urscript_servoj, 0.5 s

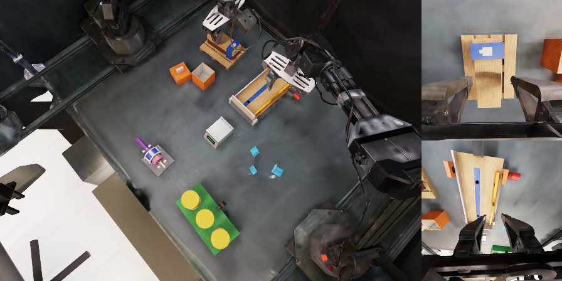R joints -29 26 -8 7 72 52, 206 -48 95, -10 4 -99, 11 -99 -5, 34. L joints 46 3 28 -6 54 42, 235 218 80, -1 -12 -99, -100 -10 2, 56. Camera -187 -190 793, 19 22 -96, 74 -67 -1
servoj([-0.5134, 0.4510, -0.1377, 0.1206, 1.2511, 0.9027]) # right
rq_move(131) # right
servoj([0.8019, 0.0483, 0.4956, -0.0968, 0.9462, 0.7408]) # left
rq_move(49) # left

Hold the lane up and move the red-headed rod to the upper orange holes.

servoj([-0.8249, 0.3800, 0.0764, 0.6890, 1.1618, -0.2303]) # right
servoj([0.6874, 0.2315, 0.0879, 0.0004, 1.2092, 1.1497]) # left
rq_move(48) # left
